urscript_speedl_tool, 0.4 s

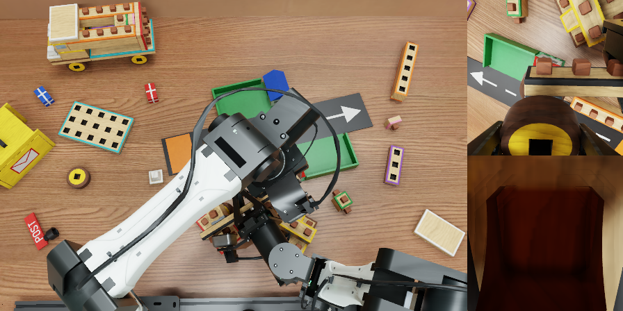R 15 760 195, -50 10 86, -37 -92 -11, 27. L 88 669 211, 33 93 15, -81 36 -46, 51. Camera 899, 0 94 34, 100 0 0

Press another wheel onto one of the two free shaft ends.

speedl(in_tool([0.000, 0.000, 0.000, 0.00, 0.00, 0.00]), a=5) # right
rq_move(255) # right
speedl(in_tool([-0.013, 0.002, 0.011, 0.02, 0.01, 0.02]), a=5) # left
rq_move(227) # left
